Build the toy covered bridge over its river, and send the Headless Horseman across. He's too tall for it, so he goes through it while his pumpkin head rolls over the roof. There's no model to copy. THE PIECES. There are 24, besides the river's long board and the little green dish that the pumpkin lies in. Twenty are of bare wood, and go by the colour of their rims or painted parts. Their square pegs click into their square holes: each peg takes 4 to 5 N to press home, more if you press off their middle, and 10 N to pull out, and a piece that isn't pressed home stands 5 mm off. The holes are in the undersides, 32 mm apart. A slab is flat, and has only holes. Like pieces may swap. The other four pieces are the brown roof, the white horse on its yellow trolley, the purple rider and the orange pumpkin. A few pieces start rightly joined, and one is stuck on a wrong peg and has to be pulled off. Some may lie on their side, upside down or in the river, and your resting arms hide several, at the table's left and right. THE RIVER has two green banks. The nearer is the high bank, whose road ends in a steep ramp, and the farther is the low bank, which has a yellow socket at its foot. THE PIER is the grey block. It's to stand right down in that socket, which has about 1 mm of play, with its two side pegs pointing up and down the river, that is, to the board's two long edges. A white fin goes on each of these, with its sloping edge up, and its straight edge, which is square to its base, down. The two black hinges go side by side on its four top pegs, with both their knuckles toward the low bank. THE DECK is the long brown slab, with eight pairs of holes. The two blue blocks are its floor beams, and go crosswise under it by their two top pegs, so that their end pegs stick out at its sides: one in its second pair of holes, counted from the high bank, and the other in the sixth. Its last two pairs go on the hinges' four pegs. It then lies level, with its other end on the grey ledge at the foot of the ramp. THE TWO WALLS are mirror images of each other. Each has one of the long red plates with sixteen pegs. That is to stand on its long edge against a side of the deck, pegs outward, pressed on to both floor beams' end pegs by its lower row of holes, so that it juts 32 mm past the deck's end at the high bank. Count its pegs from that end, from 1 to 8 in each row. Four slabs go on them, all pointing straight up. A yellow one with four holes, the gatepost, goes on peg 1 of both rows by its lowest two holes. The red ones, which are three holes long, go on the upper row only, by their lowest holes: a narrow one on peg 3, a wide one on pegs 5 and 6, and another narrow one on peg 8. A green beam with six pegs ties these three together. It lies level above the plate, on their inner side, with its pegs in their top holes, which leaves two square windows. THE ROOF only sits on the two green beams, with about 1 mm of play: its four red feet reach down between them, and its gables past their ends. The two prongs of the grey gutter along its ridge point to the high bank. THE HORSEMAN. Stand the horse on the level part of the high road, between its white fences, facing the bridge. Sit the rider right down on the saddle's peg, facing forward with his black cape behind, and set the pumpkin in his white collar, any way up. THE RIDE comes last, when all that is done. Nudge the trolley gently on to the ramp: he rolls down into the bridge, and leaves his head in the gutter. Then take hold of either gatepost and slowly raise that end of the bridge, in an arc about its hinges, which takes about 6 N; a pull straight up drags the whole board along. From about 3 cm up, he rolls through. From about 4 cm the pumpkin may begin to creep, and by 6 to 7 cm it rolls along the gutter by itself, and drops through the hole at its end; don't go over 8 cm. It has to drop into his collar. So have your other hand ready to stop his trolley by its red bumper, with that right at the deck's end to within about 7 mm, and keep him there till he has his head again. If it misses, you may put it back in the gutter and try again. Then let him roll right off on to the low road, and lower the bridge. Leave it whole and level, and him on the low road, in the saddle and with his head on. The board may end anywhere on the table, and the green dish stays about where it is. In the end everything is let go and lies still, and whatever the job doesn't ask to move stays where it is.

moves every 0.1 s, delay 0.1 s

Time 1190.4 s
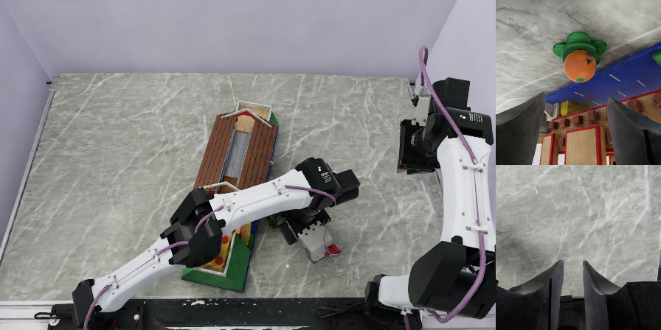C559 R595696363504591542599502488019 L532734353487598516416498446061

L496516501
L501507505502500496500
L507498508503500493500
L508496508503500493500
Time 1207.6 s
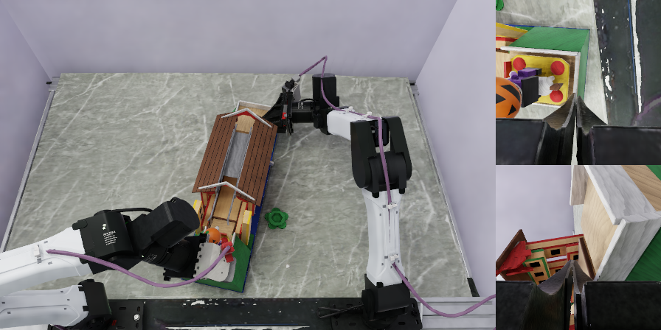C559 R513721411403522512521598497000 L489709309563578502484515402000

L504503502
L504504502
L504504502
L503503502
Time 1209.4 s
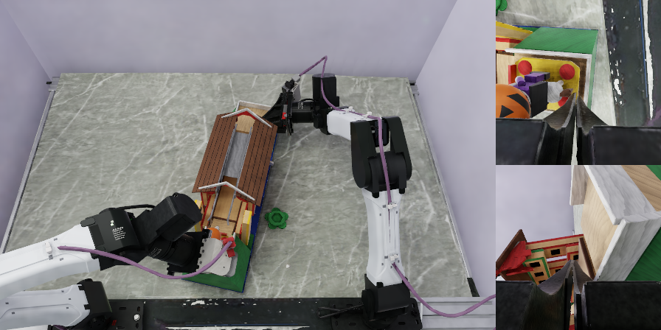C559 R513721411403522512521598497000 L490713313563578502484515402000

L505494509
L506492510
L507490510
L508489510501501497500
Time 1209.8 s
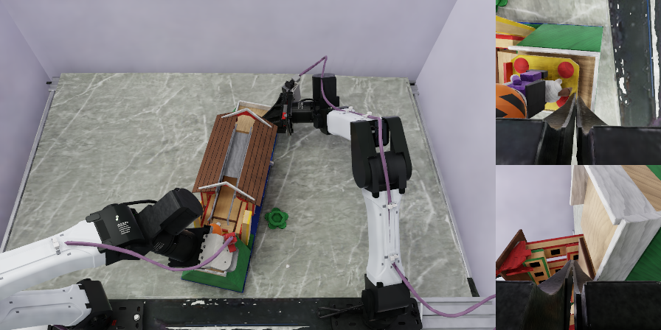C559 R513721411403522512521598497000 L489714316562579501484514402000

L509487510502501497500
L509487511502501497500
L509487511502501497500
L508487511502501496500
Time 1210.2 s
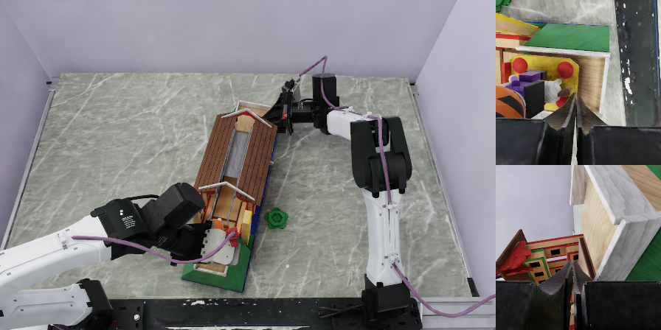C559 R513721411403522512521598497000 L490714319561579501484514402000

L508487508502501496500
L507487505502501496500
L507487503501501497500
L507487502501501497500
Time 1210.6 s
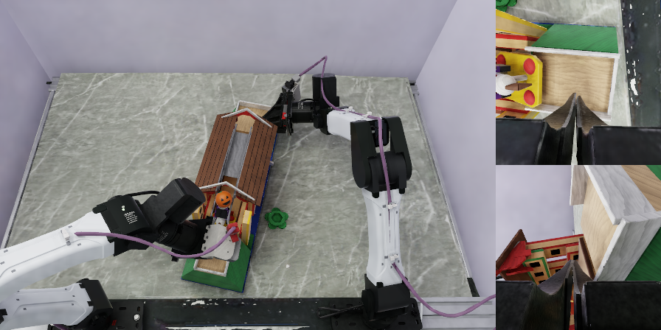C559 R513721411403522512521598496000 L491714320562578501484514402000

L506482498501501497500
L504476493501501497500
L501470486
L497468480
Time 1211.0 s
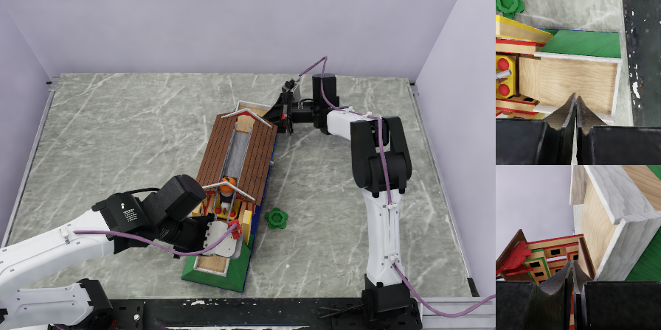C559 R513721410403522512521598496000 L492710320564577502484516403000

L495475482
L494485489
L492495495499497503500
L493499496499497503500
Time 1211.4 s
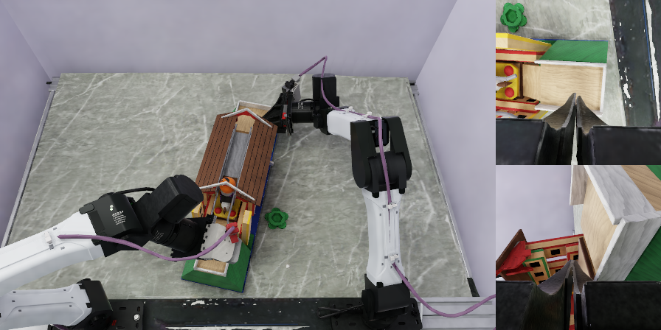C559 R513721410403522512521598496000 L493704317566576501482517403000

L495497497499498502500
L496496497
L497496498
L498496499
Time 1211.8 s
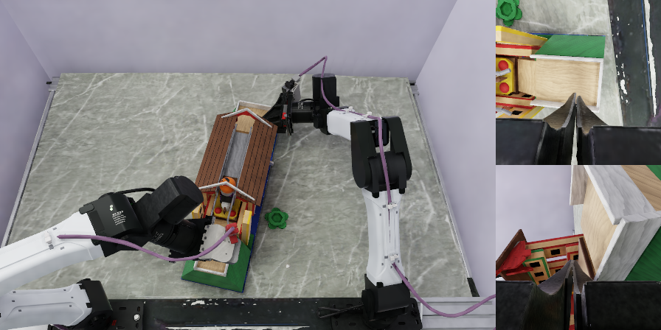C559 R513721410403522512521598496000 L491705316564577501483515403000

L499497499
hold
hold
hold
